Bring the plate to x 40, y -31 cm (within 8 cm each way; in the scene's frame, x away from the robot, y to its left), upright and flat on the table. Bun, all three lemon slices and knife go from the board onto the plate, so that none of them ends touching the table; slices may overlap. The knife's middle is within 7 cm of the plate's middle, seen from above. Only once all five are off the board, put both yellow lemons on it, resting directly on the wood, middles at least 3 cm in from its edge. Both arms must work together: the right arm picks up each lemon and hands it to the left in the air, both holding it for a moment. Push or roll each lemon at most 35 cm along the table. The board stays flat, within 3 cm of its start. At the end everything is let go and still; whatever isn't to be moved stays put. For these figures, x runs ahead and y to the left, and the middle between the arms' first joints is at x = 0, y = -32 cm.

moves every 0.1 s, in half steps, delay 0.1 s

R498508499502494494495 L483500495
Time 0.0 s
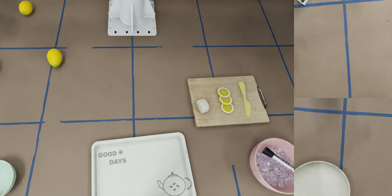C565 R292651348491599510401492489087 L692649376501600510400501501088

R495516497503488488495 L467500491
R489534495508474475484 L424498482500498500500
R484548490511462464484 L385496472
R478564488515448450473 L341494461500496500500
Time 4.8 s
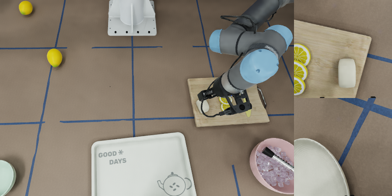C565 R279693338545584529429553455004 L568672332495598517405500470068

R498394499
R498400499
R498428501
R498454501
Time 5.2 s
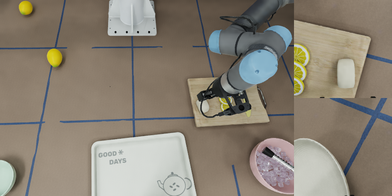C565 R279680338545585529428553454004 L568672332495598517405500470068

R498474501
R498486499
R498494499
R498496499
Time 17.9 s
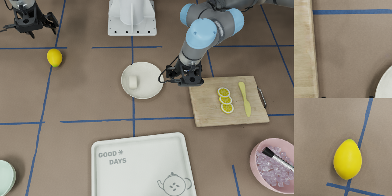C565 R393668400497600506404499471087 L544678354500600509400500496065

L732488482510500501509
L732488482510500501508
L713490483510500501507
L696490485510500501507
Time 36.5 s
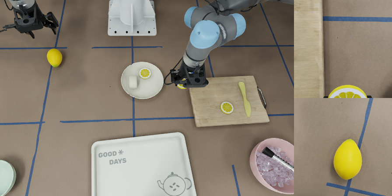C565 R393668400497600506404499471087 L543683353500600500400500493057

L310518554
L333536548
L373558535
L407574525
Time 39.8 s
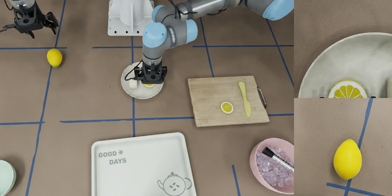C565 R393668400497600506404499471087 L510696362500600500400500496068

L502484501
L502470501
L516440496
L527414492502498501500
L559412480504498501500
L589418469506500500500
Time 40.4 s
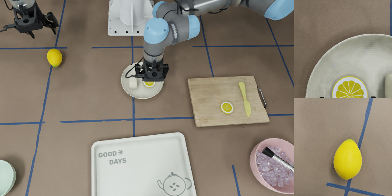C565 R393668400497600506404499471087 L512689362500600500400500496068

L629436455508500500500
L662454443510500501500
L686466435510500501505
L702474430510500501505
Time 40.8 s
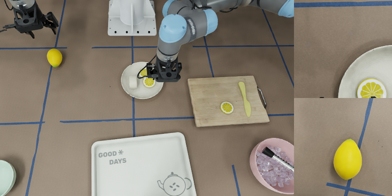C565 R393668400497600506404499471087 L525682357500600503400500496068

L709478428512500501507
L712480425512500501507
L714480425512500501500
L716482424512500501500
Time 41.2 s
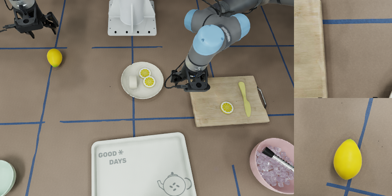C565 R393668400497600506404499471087 L550679349500600508400501496074

L716482426512500501500
L716484426512498501500
L698484431510498501505
L681486438510498503505
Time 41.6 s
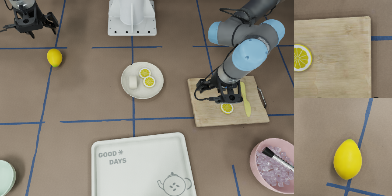C565 R393668400497600506404499471087 L575677340500599513400501496075

L645488451508500502505
L613492461506500502505
L575494474
L546496483
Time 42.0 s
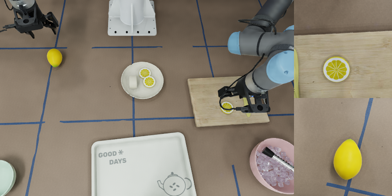C565 R393668400497600506404499471087 L594676334499599517400500496080

L525498490
L514500495
L507500496
L505500497
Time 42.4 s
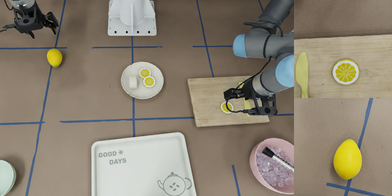C565 R393668400497600506404499471087 L598675332499598517400500496080

hold
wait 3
L499514498496500501500
L497528495490500499500
L498560491480500499500
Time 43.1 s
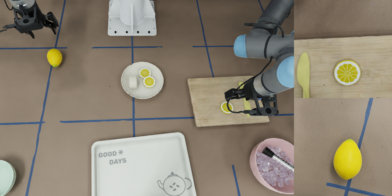C565 R393668400497600506404499471087 L598676332499599517400500496080

L497590489469500498500
L497606489469500498500
L496614491473500499500
L497600495482500499500
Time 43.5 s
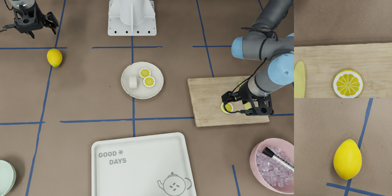C565 R393668400497600506404499471087 L598686330500600505400500496080

L496584499487500501500
L498558501494500500500
L498536501
L498520501498500499463
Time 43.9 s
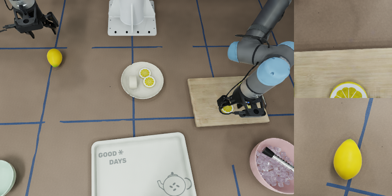C565 R393668400497600506404499471087 L598695329500600501400500495080

L498512501500500500463
L498506501500500500463
L495504503
L495502503500502500479
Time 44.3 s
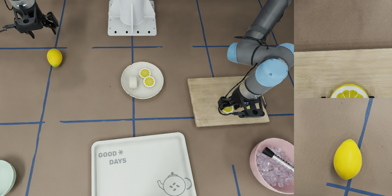C565 R393668400497600506404499471087 L599696329500600500400500495061

L495502503500502500486
L495502503500502500486
L495502503500502500486
L495502503
L495502503
L495502503
L495502503
L495502503
L495502503
L495490503
L495478503
L495456503
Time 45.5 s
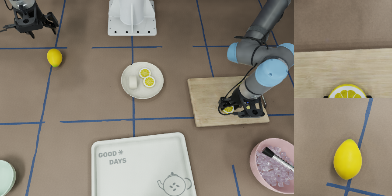C565 R393668400497600506404499471087 L599696329500600500400500496057

L498436501
L498432499
L498436499
L498454499
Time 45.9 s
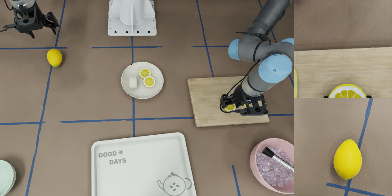C565 R393668400497600506404499471087 L598690330500600500400500496057

L498470499
L498484501
L499492502
hold
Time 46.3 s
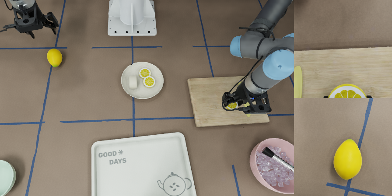C565 R393668400497600506404499471087 L598686330500600500400500496057

hold
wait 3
L483500504
L467500506
L428498516
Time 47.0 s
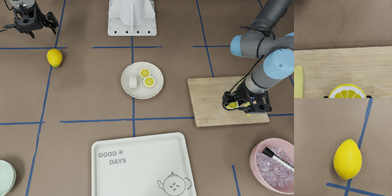C565 R393668400497600506404499471087 L598685330500600500400500496057

L393498524
L348496535
L318496542
L293494548
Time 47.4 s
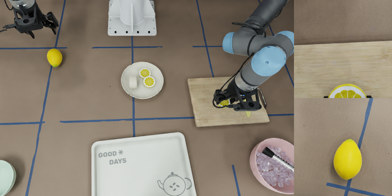C565 R393668400497600506404499471087 L587685332500600500400500496057

L280494552
L273494555
L271494556
L271492556
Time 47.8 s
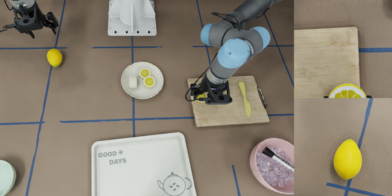C565 R393668400497600506404499471087 L558684339500600500400500496057

L268492558
L271492556
L275494555
L297510551
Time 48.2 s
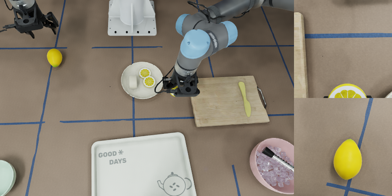C565 R393668400497600506404499471087 L534683344500600500400500496057

L319526544
L361550532
L397568523
L432570515
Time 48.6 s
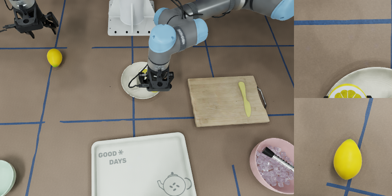C565 R393668400497600506404499471087 L513686349500600500400500496057

L458566510
L478548507
L486532505
L493518502
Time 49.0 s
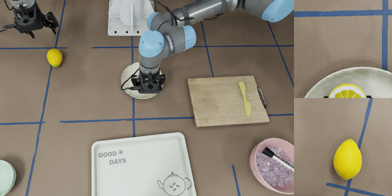C565 R393668400497600506404499471087 L507693350500600500400500496057

L493510502
L495504503
L495502503
L495502503
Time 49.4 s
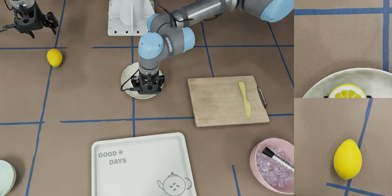C565 R393668400497600506404499471087 L507695350500600500400500496057

L496502501
L496502501
L496500501
L496500501
L496500501
L498500501
L498500501
hold
L498500501500500500514
L498500501500500500511
L498500501500500500511
L498500501500500500511
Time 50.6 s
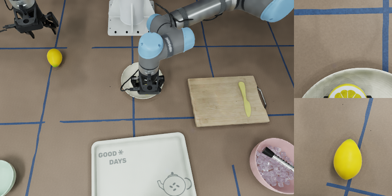C565 R393668400497600506404499471087 L506695350500600500400500496064

hold
hold
hold
hold
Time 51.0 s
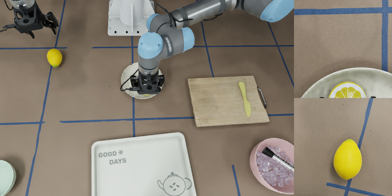C565 R393668400497600506404499471087 L506695351500600500400500496068

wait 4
L502484501
L504468501
L521438499
L538412497502500501500
L584414493506500502500
L622422490510500501500
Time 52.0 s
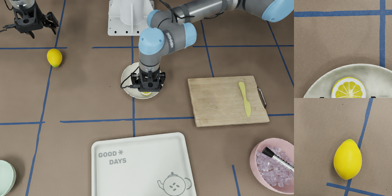C565 R393668400497600506404499471087 L509688351500600501400500496068

L664438489514500502500
L696452487516500500500
L716462486518500501500
L729466485520500501500
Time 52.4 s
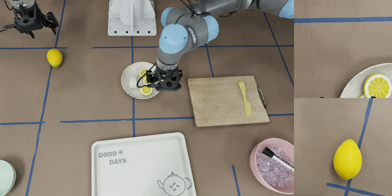C565 R393668400497600506404499471087 L525681350500600506400500496068

L735470487520500501495
L739470486520500501495
L739470486520500501494
L739472486520500501490
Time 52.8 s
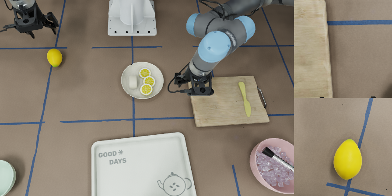C565 R393668400497600506404499471087 L553678348500599514400501496066

L739472486520500503500
L739472488520500503500
L739472488520500503500
L741472488520500501500
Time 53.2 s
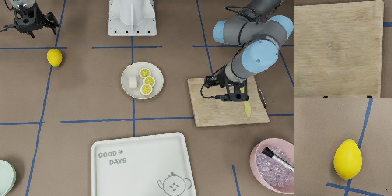C565 R393668400497600506404499471087 L581675346500597523400500497058

L724474488520500501500
L705476489518500501500
L665480491514500502500
L630484494510498501500
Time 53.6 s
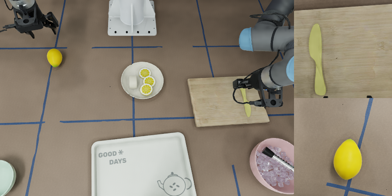C565 R393668400497600506404499471087 L608672344500595531400500497058

L585490497506498502500
L552494499
L529496499
L516498500
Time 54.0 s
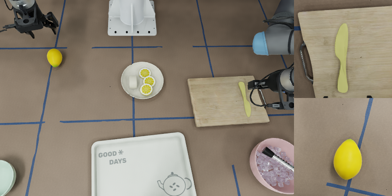C565 R393668400497600506404499471087 L620671344499594534400500497058

L508498500
L506498500
L504498499
L504498499
L504498499
L504498499
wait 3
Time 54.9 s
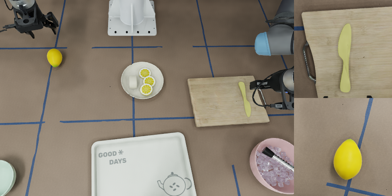C565 R393668400497600506404499471087 L621670344499594534400500496058

L500518500494500500500
L500534500486500498500
L498570499469500498500
L496600501455502499500
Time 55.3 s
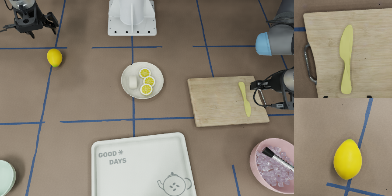C565 R393668400497600506404499471087 L622672344499595532400500496058

L494620500453502498500
L492632500455500499500
L492616500467500500500
L494600500479500501500
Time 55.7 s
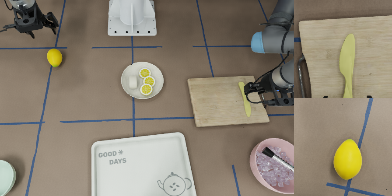C565 R393668400497600506404499471087 L622687343500599512400501496058

L493568502487500501500
L495544503
L495524503498500501460
L496514501500500500460
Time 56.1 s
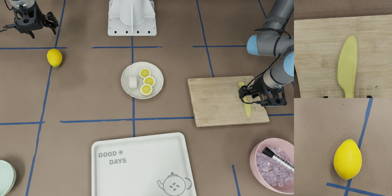C565 R393668400497600506404499471087 L622694343500600507400500496058

L496508501500500500460
L496504501
L494502500500502500460
L494502500500502500474
